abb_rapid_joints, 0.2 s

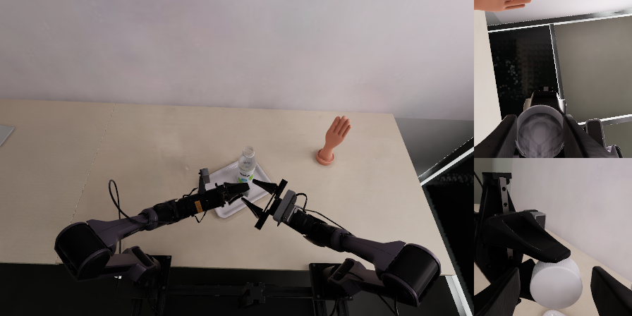R joints 45 80 -19 -20 -60 3, 202 -14 260, 48 88 6, 86 -48 16, 59. L joints -40 77 -25 38 -56 -104, 211 8 257, 36 -93 5, -17 -2 99, 39. Camera -113 28 951, 53 1 -85, 6 -100 3
T_ROB_R: MoveAbsJ [45.0,80.4,-18.5,-19.5,-60.2,2.9], vmax, fine, tool0;
T_ROB_R: g_MoveTo 58.9;
T_ROB_L: MoveAbsJ [-40.0,77.4,-24.6,37.7,-56.0,-104.1], vmax, fine, tool0;
T_ROB_L: g_MoveTo 38.6;

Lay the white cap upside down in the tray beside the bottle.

T_ROB_R: MoveAbsJ [45.2,80.0,-18.5,-19.3,-59.8,2.9], vmax, fine, tool0;
T_ROB_R: g_MoveTo 59.8;
T_ROB_L: g_MoveTo 29.3;
